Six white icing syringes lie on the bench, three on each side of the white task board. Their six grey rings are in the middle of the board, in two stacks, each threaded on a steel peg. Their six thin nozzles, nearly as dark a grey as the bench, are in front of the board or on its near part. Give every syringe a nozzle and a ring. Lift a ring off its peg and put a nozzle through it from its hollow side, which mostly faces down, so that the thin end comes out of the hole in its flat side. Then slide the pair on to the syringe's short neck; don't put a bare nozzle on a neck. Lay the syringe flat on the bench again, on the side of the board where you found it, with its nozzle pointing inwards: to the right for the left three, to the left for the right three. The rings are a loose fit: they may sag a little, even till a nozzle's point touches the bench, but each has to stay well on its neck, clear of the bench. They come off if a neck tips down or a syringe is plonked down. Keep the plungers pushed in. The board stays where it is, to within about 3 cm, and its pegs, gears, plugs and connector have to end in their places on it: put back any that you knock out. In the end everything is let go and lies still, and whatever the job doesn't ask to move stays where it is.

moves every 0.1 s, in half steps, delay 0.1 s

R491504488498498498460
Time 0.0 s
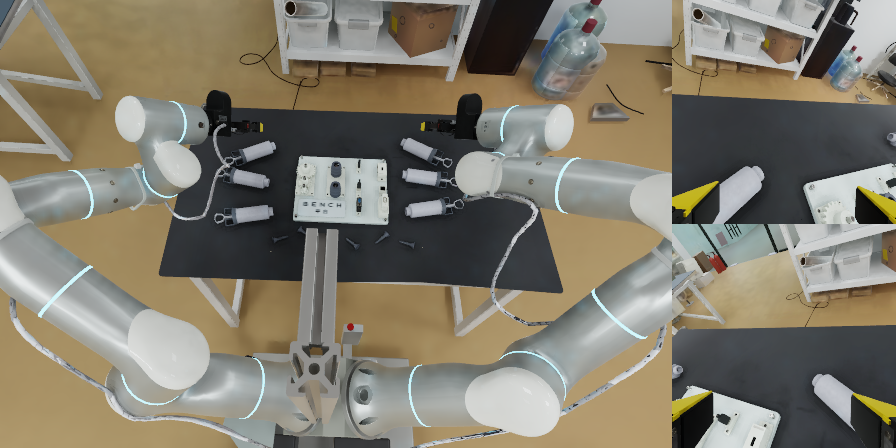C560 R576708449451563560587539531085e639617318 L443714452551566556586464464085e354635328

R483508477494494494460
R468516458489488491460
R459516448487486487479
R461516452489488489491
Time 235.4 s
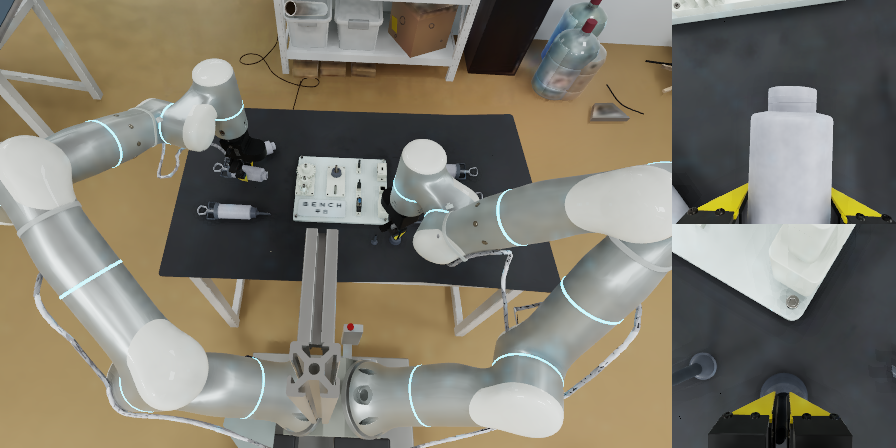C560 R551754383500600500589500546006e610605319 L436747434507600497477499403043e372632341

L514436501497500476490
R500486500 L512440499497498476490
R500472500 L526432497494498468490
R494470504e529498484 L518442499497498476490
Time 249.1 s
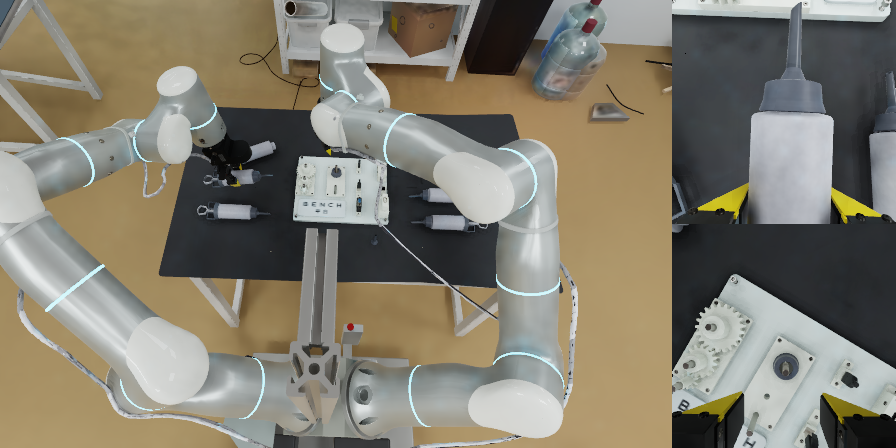C560 R506727442500600500589500546047e569623340 L429747427518598499496500400043e364630333

R500534506 L490534507501500516490
R502534504 L492534502501500514490
R502526502 L494526500501500512490
R500518500 L496520502500500508490
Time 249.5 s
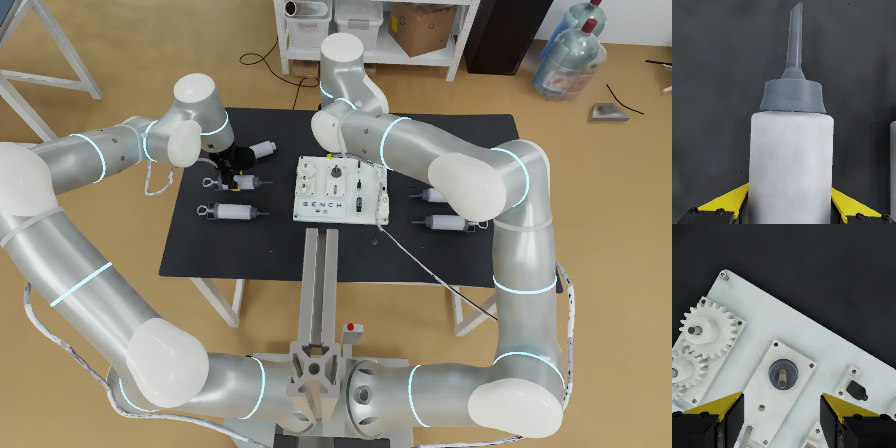C560 R506733443500600500589500546047e568625342 L428753427507600499496500400043e367631336

R500514500 L498516504500500506490
R500512500 L496516502
R500512500 L496516500500500504490
R500508498 L496512502
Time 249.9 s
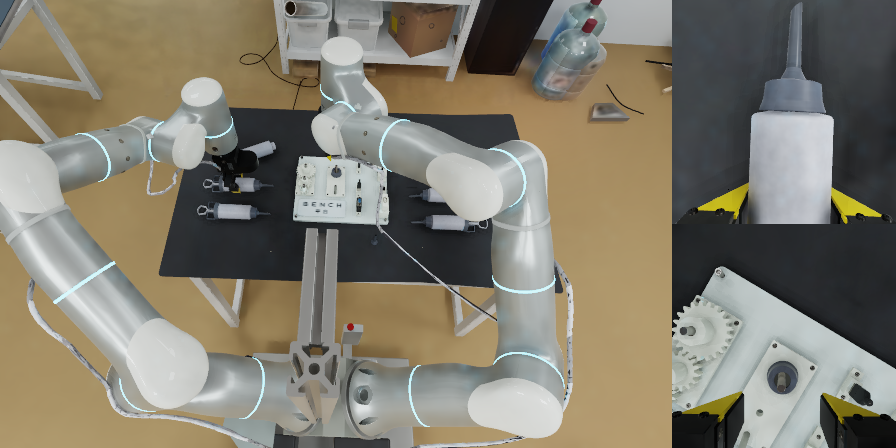C560 R506735443500600500589500546047e567626342 L428756428504600500496500400043e369631338

R500506498 L496512502500500504490
L496512502
L498510502
L498508502
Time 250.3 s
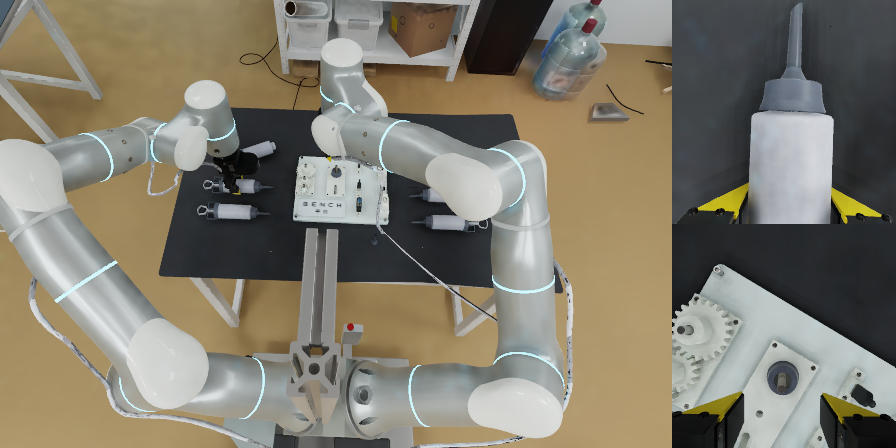C560 R506736443500600500589500546047e567627343 L427757428502600500496500400043e370632339

L498508502
L496508500
L496508500
L496508498
L496508498
L496508498
L496508498
L496506498
L496506498
R500510500 L496506498500500502516
R500518500 L496506496500500502516
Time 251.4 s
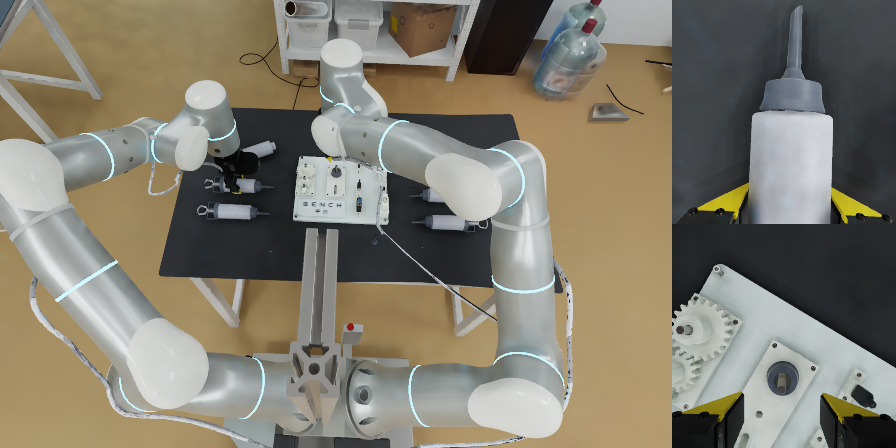C560 R506736443500600500588500547047e567627343 L428758428502600500496500400045e370632339

R502542498 L498492498498500502511
R504558496 L502472500
R508566494 L504444508502498500500
R508564494 L503422516504496500500
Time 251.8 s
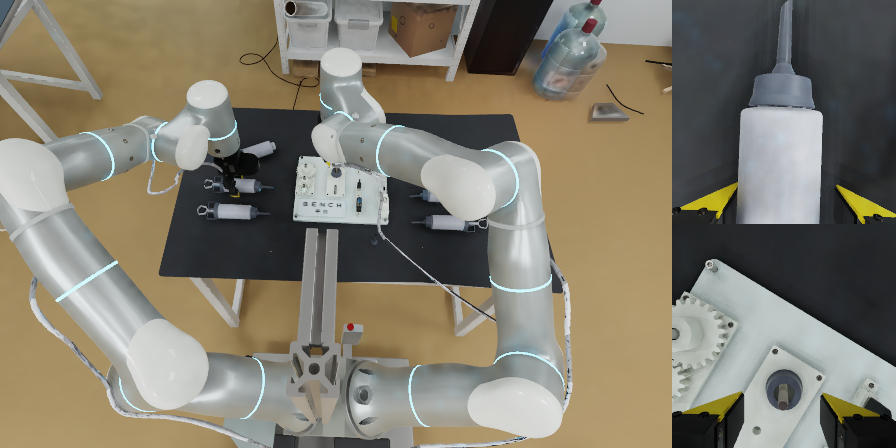C560 R506743443500600501588500547047e566629344 L427756427500600498496498400058e370631339

R506548496 L503430518504496500500
R504534496 L510436534504488500500
R502526500 L514440545502480500500
R502522500 L517442551504482500500
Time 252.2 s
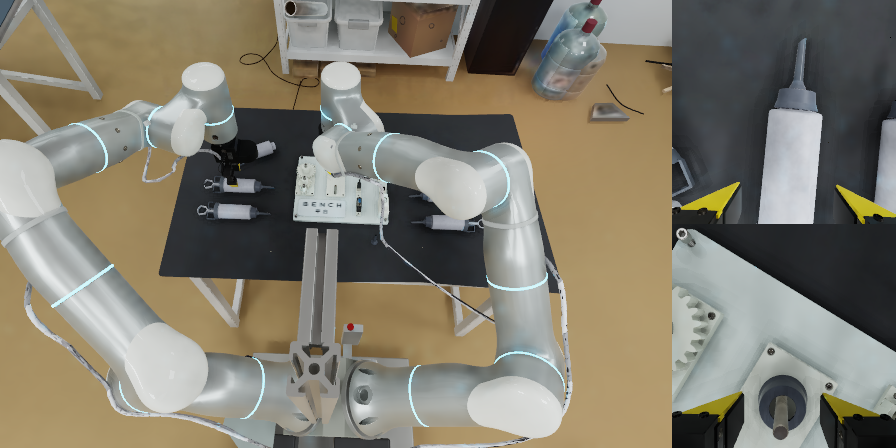C560 R506752443500600500588500547047e565632346 L428745430500600498504498400058e371628336

R502518500 L521458563504482500500
R502510500 L524474569502478500500
R500506500 L526480577502476500500
L521486553502484500500
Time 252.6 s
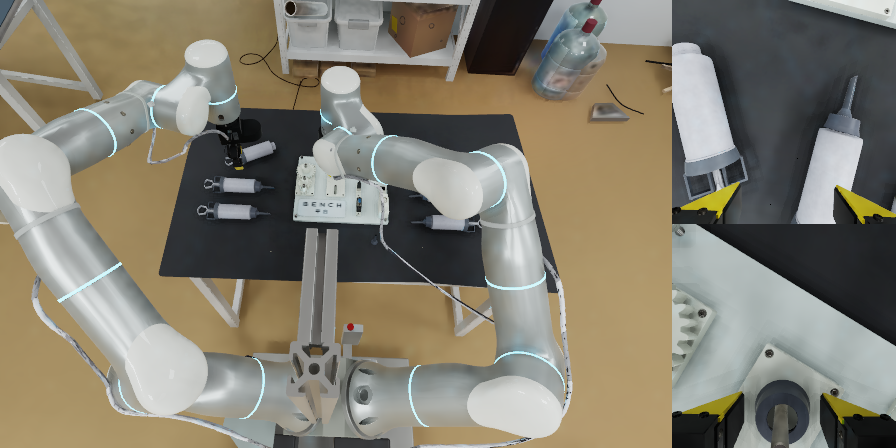C560 R507754443500600500588500547047e564634347 L431738441500600499519499402058e376629341

R500502500498502500473 L521488555502486500500
R502502500498502500473 L522492565500480500500
R500500502500500502484 L526492579502476502500
R498500500500500502489 L519494553502486502500
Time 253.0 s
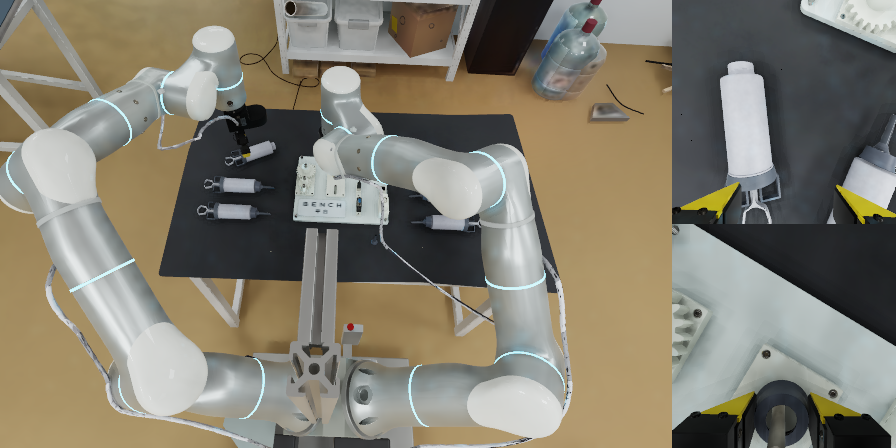C560 R507755443500600500588500547032e564634347 L434737452500600499533499406058e382633347

R500500498500500500489 L518504545502490500500
R500500498500500500489 L515514549502484500500
R500486498 L510520536500488500500
R500470498 L503524514
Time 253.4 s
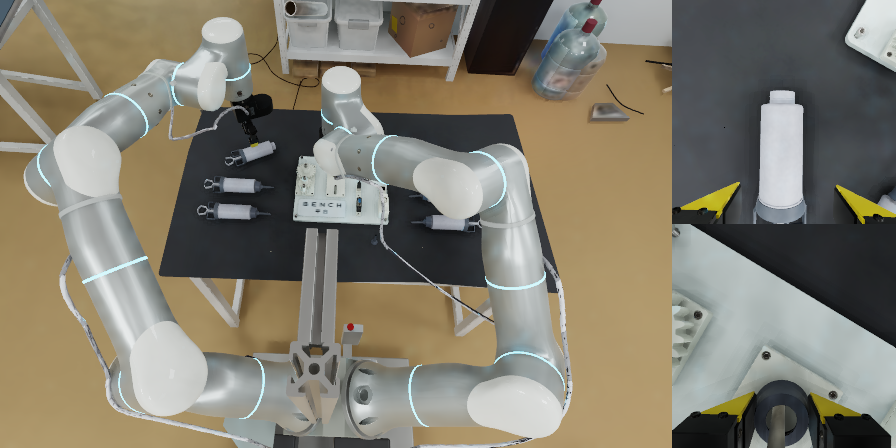C560 R507755443500600500589500547032e564634347 L438738462500600500542500409058e388637353

R496444500 L496514504
R494422502 L496506502
R492426506
R498428494
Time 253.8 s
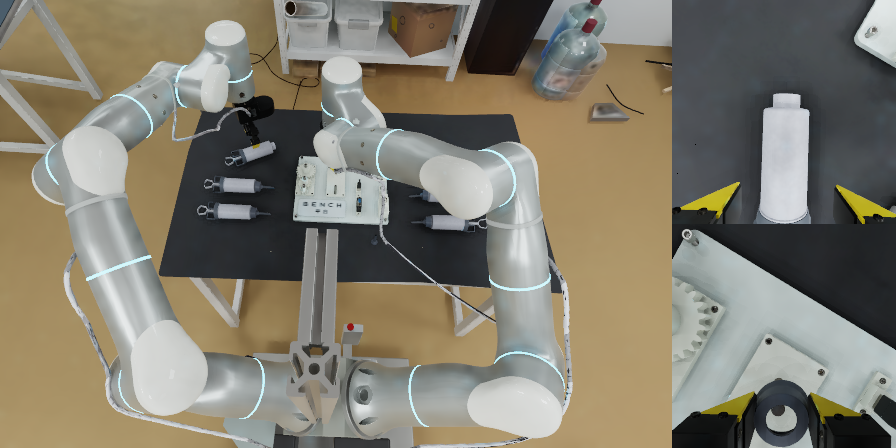C560 R508746442501600499588500547032e567630345 L438740462500600499543499410058e389639355

R507430478
R507448478
R514468463
R525486443
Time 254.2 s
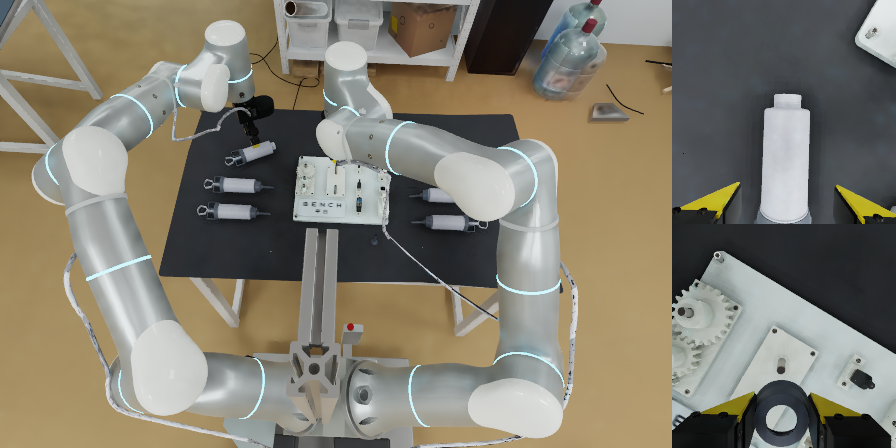C560 R509735439499600500589500546032e571623340 L438740463500600499543500410058e389639355

R531490438
R533492438
R534496434
R536498428
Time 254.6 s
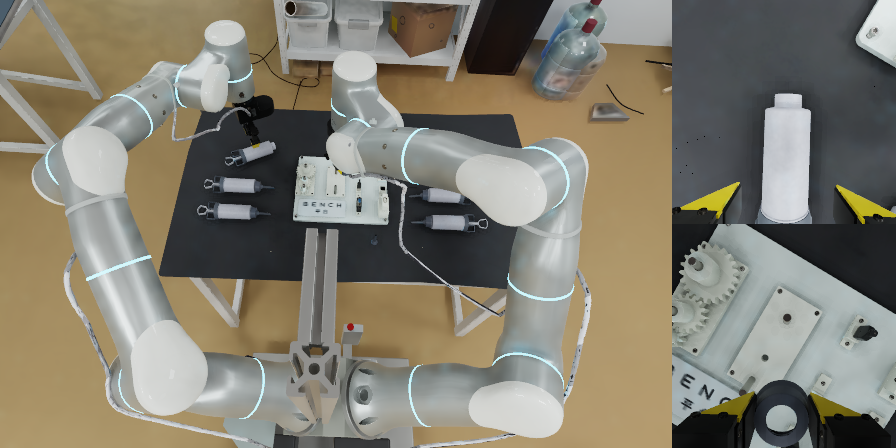C560 R513734427499600500589501546032e577615333 L438740463500600499543500410058e389639355

R538498428
R538498428
R538498428
R536500428
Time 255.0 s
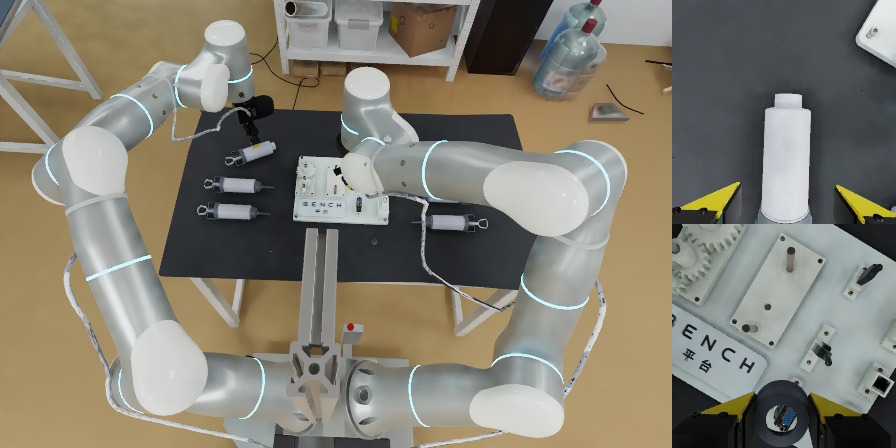C560 R520733413499600500589500546032e583608326 L438740463500600499543500410058e389639355

R536498428
R536498428
R536498430
R536498430e529474450
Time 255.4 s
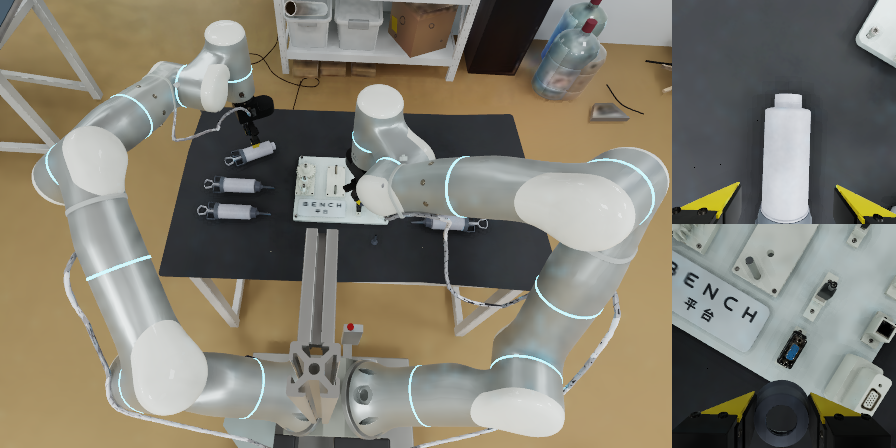C560 R526733400500600500589500546032e590602317 L438740463500600499543500410058e389639355

R536498430e529476450
R534500432
R531502440
R525502451
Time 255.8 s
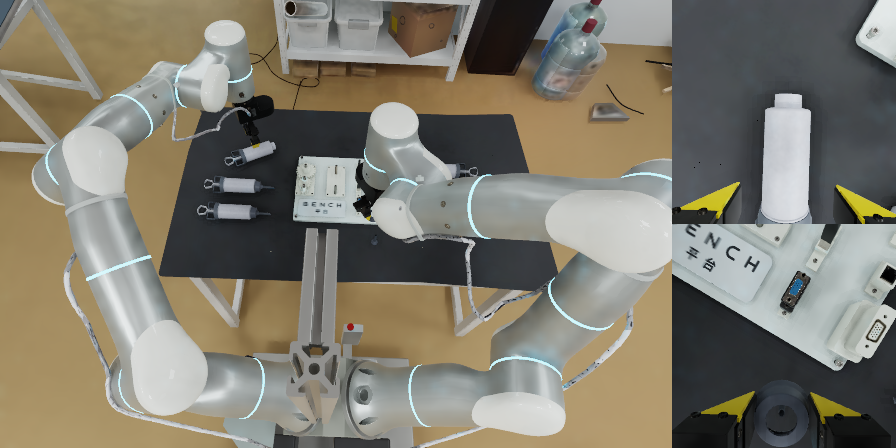C560 R532734387500600500589500547032e596598309 L438740463500600499543500410058e389639355

R520502461
R511500477
R509504483
R507508488
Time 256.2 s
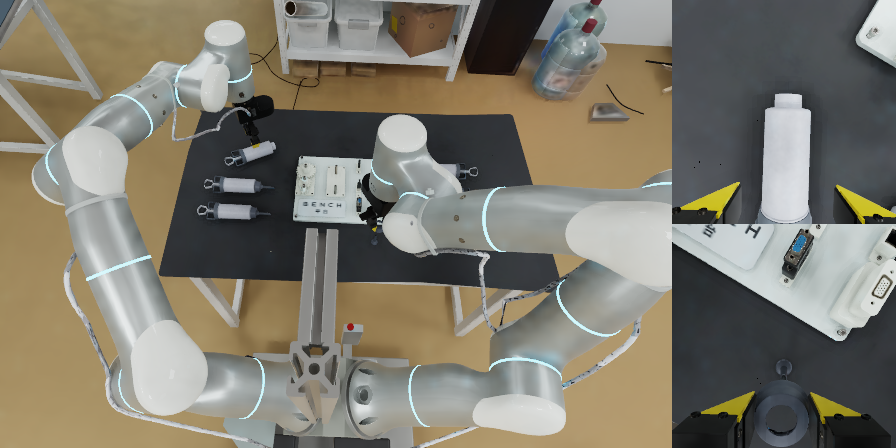C560 R536734380500600500588500547032e600597305 L438740463500600499543500410058e389639355

R509510485
R509508487
R505506490
R504504494
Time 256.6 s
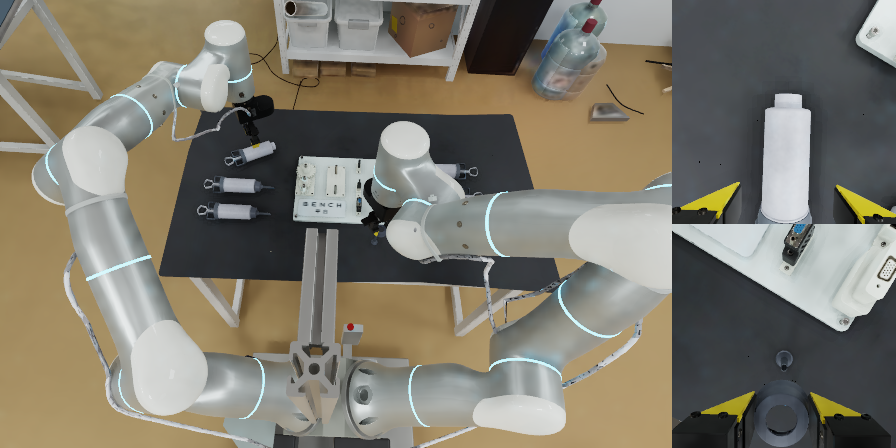C560 R537736377500600500588500547032e601597304 L438740463500600499543500410058e389639355

R504506496
R502508500
R502512500
R502508502
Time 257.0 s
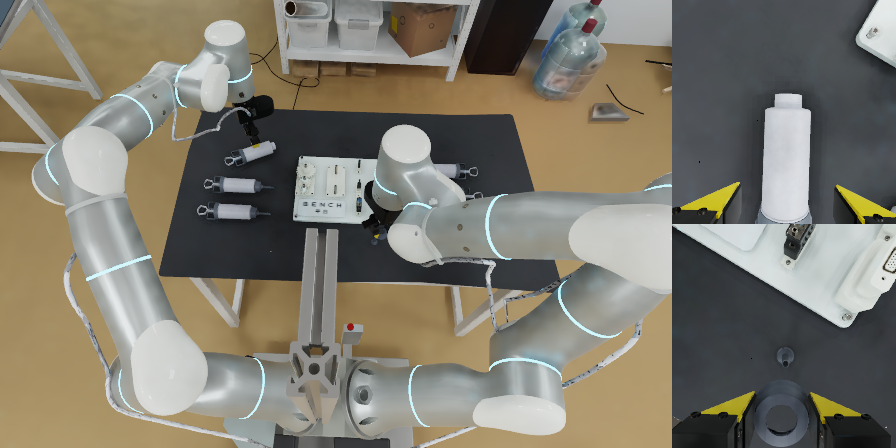C560 R537737376500600500588500547032e600597304 L438740463500600499543500410058e389639355

R504506502
hold
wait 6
R498504504 L500512500
R496510506 L500526500
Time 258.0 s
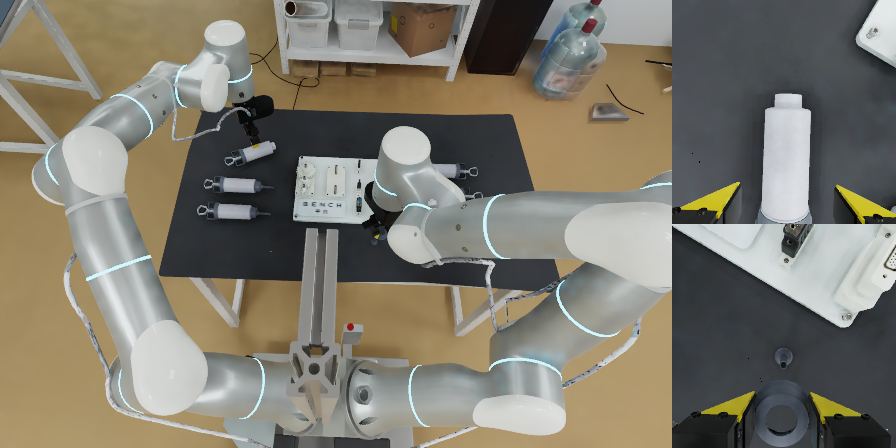C560 R538738377500600500588500547032e599597305 L438740463500600500543500410058e389639355

R493522514 L502554498
R489530519 L502576496
R493522512 L501560490
R492530508 L501552490
